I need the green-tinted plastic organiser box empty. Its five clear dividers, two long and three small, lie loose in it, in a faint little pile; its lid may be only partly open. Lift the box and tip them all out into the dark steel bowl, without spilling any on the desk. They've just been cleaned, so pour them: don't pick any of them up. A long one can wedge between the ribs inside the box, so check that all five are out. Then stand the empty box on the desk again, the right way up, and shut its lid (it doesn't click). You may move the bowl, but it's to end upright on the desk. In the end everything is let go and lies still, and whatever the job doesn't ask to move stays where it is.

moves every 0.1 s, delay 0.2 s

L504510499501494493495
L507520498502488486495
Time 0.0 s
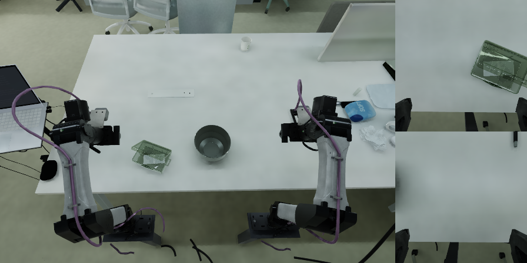C559 R594678357497590544600503502090 L416676353498589546600500504090

L514536497503479474486
L517541497506472466489
L520543500508466461484
L522542504510464458490
L522540508512463457484
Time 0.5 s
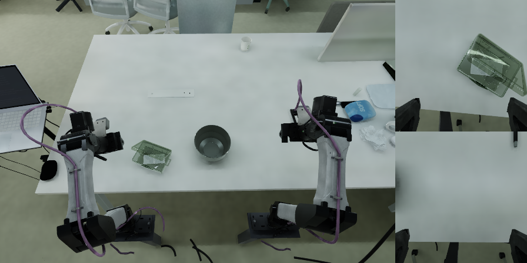C559 R594678357497590544600503502090 L419690349509589545595479524073

L521539510512462457489
L519534517512465460490
L516530524512467462500
L512520530511473469500
L509513531510478475500
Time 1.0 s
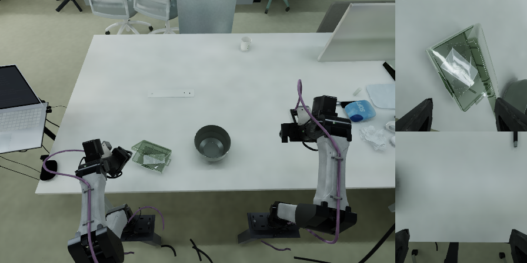C559 R594678357497590544600503502090 L427713347525578557555440558052

L505498527510487484500
L502493519508492491500
L501491512506496495500
L502494506503498497500
L502498502502499497500
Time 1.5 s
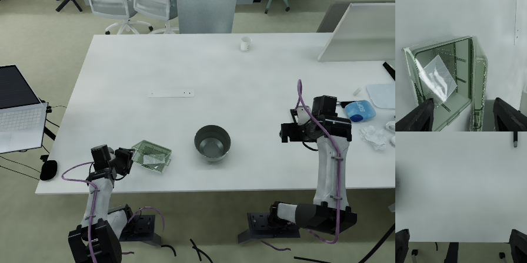C559 R594678357497590544600503502090 L429719354528567569525426562051

L503499500
L503500500
L502499500
hold
hold
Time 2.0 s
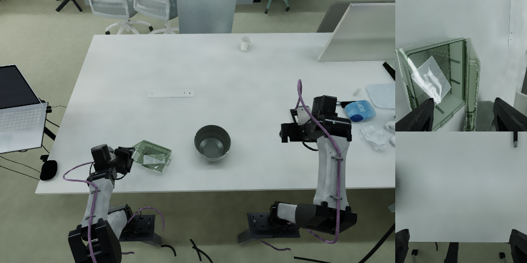C559 R594678357497590544600503502090 L429718355528565570522424561051

hold
hold
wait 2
L505503504498501501500
L510505509497501501500
L513510516497500502488
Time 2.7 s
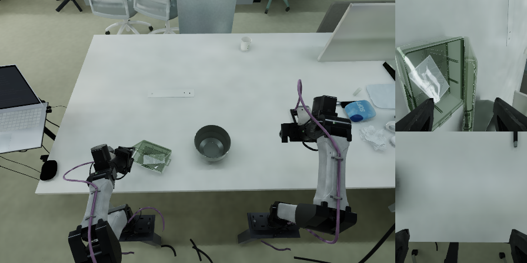C559 R594678357497590544600503502090 L430718355529565571522424561051

L510512523497498502488
L504510524499496503487
L500508523501495503493
L495499519504495503474
L494496514504496502478
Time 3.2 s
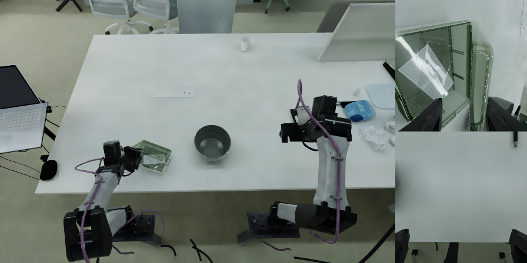C559 R594678357497590544600503502090 L437725359532569564526428565035

L493496509502496502489
L494500504500497502500
L494501503499497502500
L494501503499497502500
L493507496489496504500
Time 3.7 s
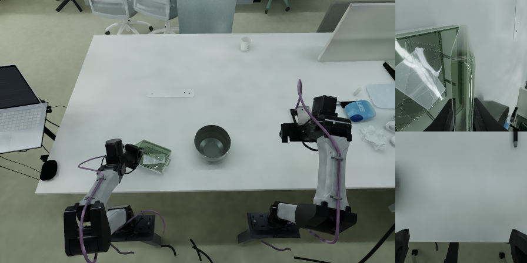C559 R594678357497590544600503502090 L437724362532567568525425562013

L493513488480495506500
L495509488473496508500
L496508487470496510500
L497506489467497511500
L497504489466497512500
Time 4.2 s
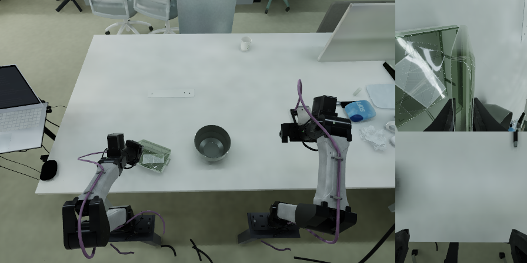C559 R594678357497590544600503502090 L438722365528575560528434569013

L497503489465497512500
L497502489466497513500
L497502489466498513500
L497501489466498513500
L497501489466498513500
